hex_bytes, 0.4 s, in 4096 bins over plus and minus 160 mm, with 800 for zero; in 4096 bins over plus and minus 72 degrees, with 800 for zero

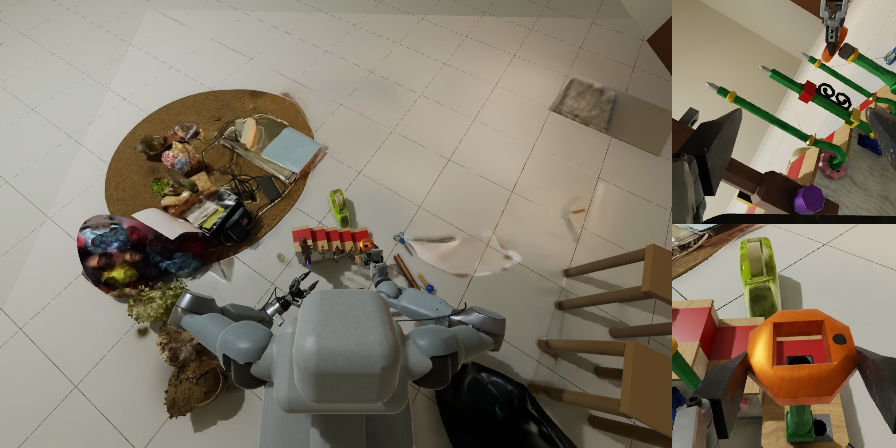R 174 1246 437, -17 50 85, 98 -1 20, 68. L -78 1211 279, 74 -9 66, 39 86 -32, 80. Camera 1453, 2 91 41, 100 -2 0

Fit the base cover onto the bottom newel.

7297FA86E800800800BAB80080080080080080034C
